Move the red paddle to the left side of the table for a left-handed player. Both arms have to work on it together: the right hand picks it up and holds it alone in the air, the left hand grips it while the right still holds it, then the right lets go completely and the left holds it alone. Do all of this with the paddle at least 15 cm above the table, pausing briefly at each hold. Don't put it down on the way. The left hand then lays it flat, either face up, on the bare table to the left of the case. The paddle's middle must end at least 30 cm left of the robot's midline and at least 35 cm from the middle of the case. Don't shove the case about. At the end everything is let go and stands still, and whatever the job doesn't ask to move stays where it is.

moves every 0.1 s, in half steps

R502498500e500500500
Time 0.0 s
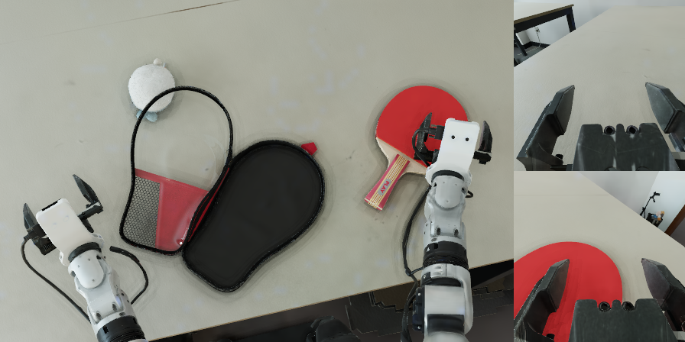C569 R581724358530522593595483473084e559698274 L412724326445514583583498555084e458704249

R508492500503506503500e500500500
R516484500504514507500e502498500
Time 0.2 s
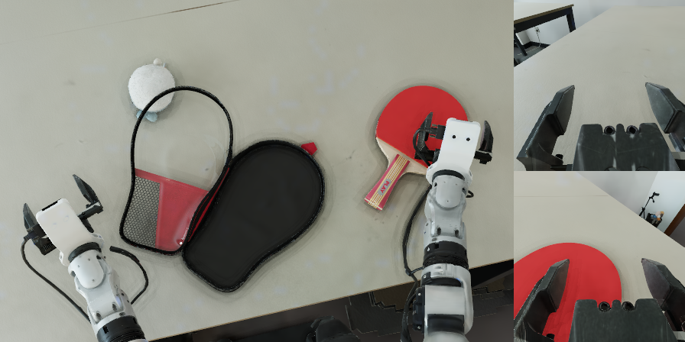C569 R582723358532521593595485471084e559698274 L412724326445514583583498555084e458704249

R523476499507522512500e504498501
R525470500508526516500e506496501
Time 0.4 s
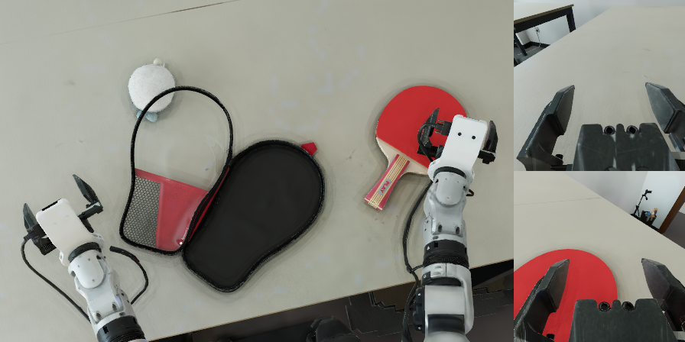C569 R583721358536520591593488466084e559697274 L412724326445514583583498555084e458704249

R528468496508528518500e506494501
R526470494507530522500e508494502
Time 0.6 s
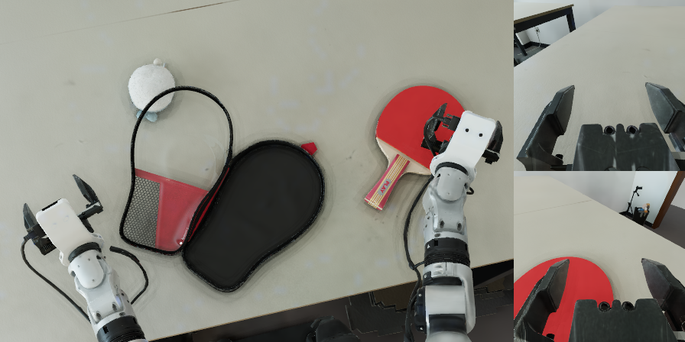C569 R586718358544520588590495456084e560697274 L412724326445514583583498555084e458704249

R516474494504530528500e507494504
R506482491501530531500e507492504
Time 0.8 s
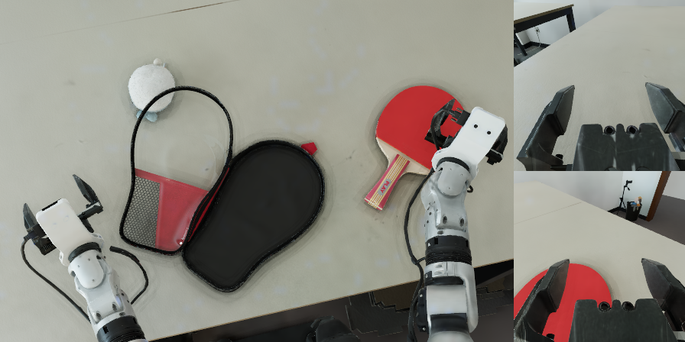C569 R587716357549522585587501450084e560697274 L412724326445514583583498555084e458704249

R490488489496526534500e507492504
R477494486490520535500e510492502
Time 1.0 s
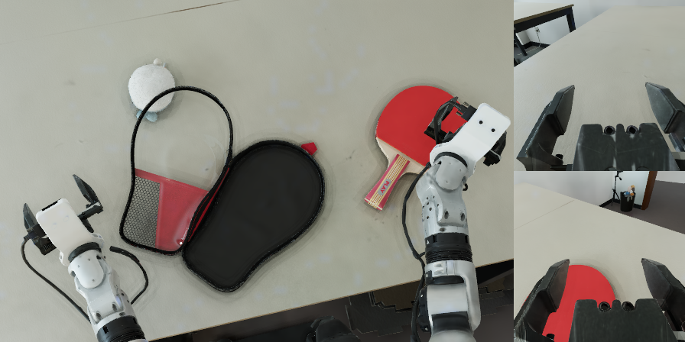C569 R587715356554529579580510441084e561696274 L412724326445514583583498555084e458704249

R461502484483514535500e510492502
R445508480478508532500e508492502
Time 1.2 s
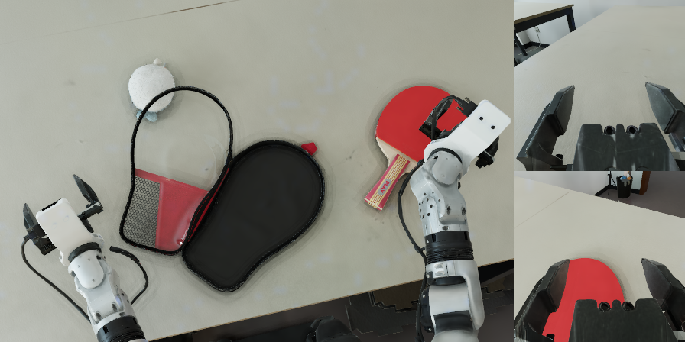C569 R583715354554539575576515437084e562695274 L412724326445514583583498555084e458704249

R434514476474502529500e508492502
R425516469469496525500e508494502
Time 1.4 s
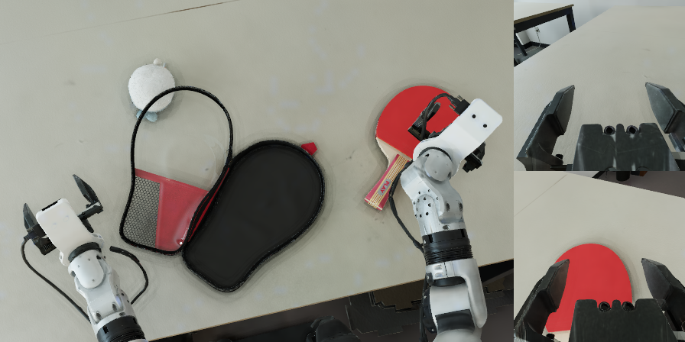C569 R578717352551549571574516435084e562695275 L412724326445514583583498555084e458704249

R422516465466490521500e508492502
R419516460465484516500e508492502
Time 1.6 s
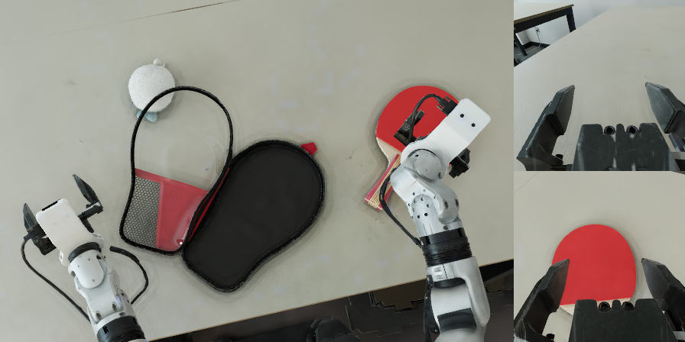C569 R573718350548557567575514435084e563694275 L412724326445514583583498555084e458704249

R425512455467482510500e508492502
R431510454468480507500e506494501
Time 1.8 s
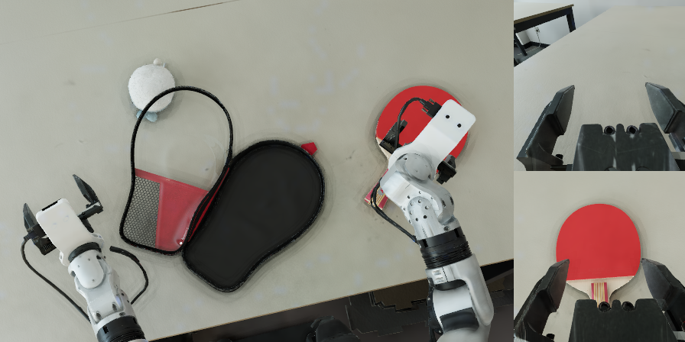C569 R564720345541566563579509439084e564694275 L412724326445514583583498555084e458704249

R441508455468480503500e506494501
R453506458473480500500e506494501
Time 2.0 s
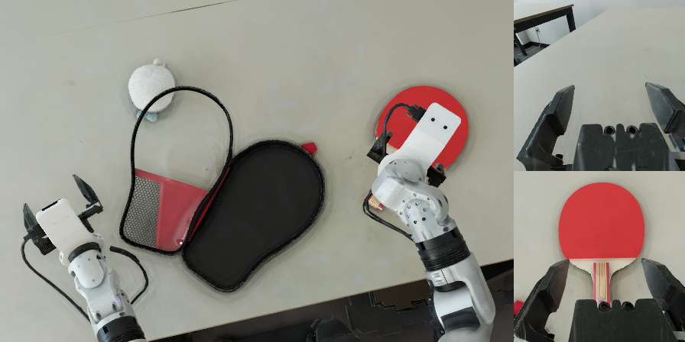C569 R559721341537572559582504443084e564693275 L412724326445514583583498555084e458704249

R463502464478482497500e506496501
R474500471484486498500e504496501
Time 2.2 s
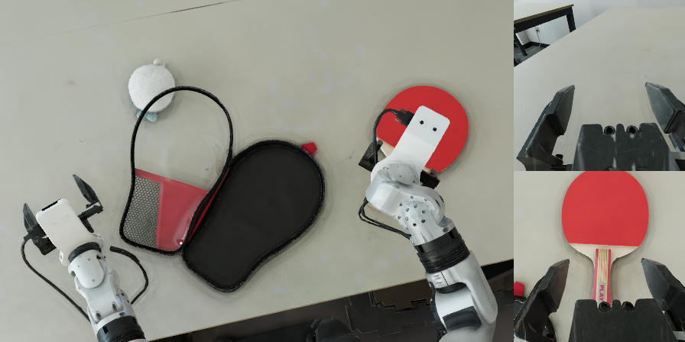C569 R556721338534576556585500448084e565693275 L412724326445514583583498555084e458704249

R486500482490492498500e502498500
R496496493e502498500
